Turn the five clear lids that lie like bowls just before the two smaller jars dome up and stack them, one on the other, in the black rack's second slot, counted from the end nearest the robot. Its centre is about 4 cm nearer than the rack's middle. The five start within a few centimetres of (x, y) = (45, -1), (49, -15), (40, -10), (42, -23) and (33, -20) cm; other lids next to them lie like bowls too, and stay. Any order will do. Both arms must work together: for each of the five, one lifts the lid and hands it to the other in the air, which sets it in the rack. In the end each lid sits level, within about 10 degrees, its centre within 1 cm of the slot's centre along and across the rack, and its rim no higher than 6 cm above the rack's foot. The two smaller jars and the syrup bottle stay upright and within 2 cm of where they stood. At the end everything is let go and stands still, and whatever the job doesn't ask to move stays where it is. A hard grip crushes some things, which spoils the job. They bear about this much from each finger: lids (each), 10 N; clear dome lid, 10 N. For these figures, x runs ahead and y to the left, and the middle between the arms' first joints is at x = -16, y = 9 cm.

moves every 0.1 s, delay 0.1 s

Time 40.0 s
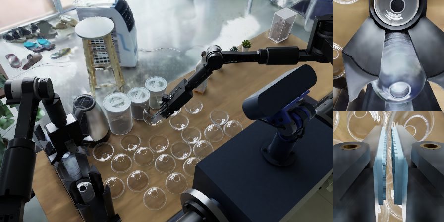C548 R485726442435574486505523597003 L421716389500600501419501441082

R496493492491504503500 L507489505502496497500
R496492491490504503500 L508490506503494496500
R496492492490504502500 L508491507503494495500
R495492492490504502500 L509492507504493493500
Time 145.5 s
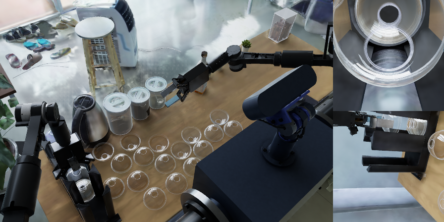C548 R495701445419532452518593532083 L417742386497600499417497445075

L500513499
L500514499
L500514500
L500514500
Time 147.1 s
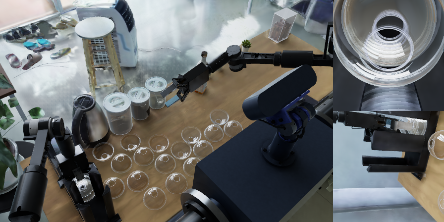C548 R495701445419532452518593532083 L416756386497600499417497444075

L500503500
L500503500
L501503500
L501503500
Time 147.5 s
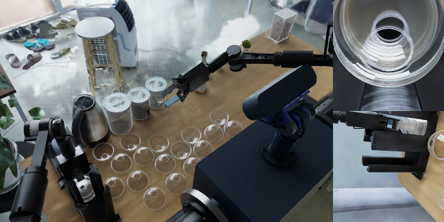C548 R495701445419532452518593532083 L416758386497600499417497444075

L500503499
L500503500
L500502500
L500502500
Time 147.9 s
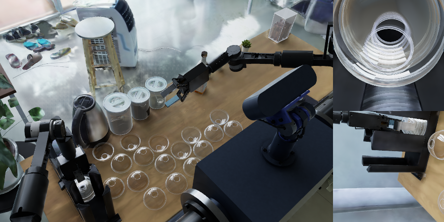C548 R495701445419532452518593532083 L416759386497600499417497444075

L500503500
L500503500
L500502500
L500502500
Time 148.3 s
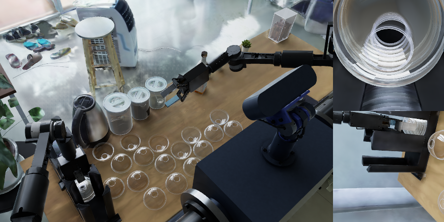C548 R495701445419532452518593532083 L416760386497600499417497444075

L500503500
L500502500
hold
hold
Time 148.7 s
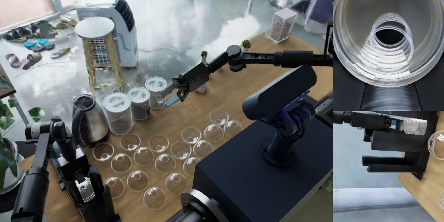C548 R495701445419532452518593532083 L416760386497600499417497444075

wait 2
L500500500500500500509
L500500500500500500509
L500500500500500500508
hold
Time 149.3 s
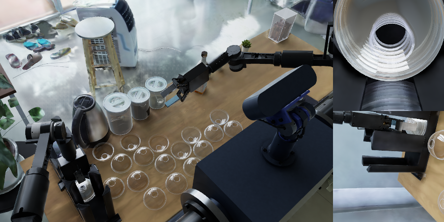C548 R495701445419532452518593532083 L416760386497600499417497444082

hold
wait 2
L500494500
L500488500
L500486501
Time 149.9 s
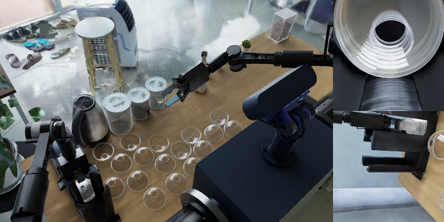C548 R495701445419532452518593532083 L416758386497600499417497444082

L500486500
L501486500
L500485500
L500485500
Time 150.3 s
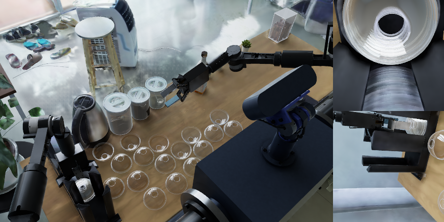C548 R495701445419532452518593532083 L417752386497600499417497445082

L500490500
L500491500
L501488500
L501485501
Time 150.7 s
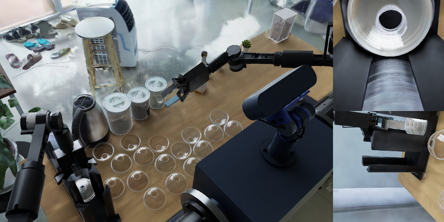C548 R495701445419532452518593532083 L417748387497600499417497445082

L500485500
L500486500
L500486500
L500485500
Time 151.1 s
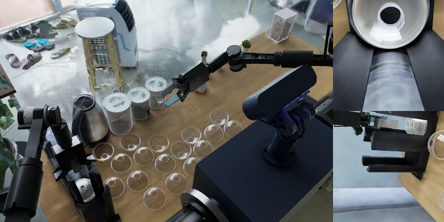C548 R495701445419532452518593532083 L417742387497600499417497445082

L500486500
L500486501
L501486501
L501486500
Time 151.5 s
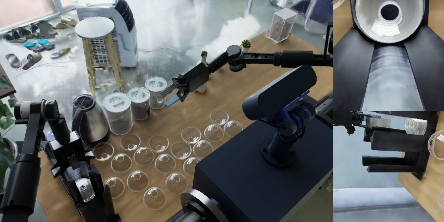C548 R495701445419532452518593532083 L417736387497600499417497444082

L500486500
L500485500
L501485500
L501486500
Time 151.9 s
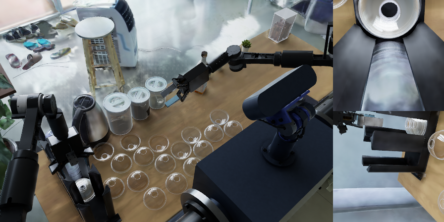C548 R495701445419532452518593532083 L417730387497600499417497444082

L500487500
L500486501
L501486501
L501486500
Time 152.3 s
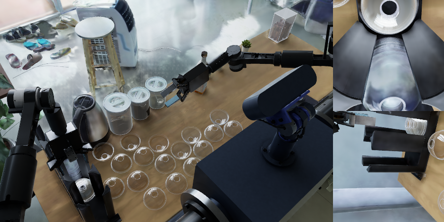C548 R495701445419532452518593532083 L417724387497600499417497444082

L500486500
L500485500
L501485501
L501485501
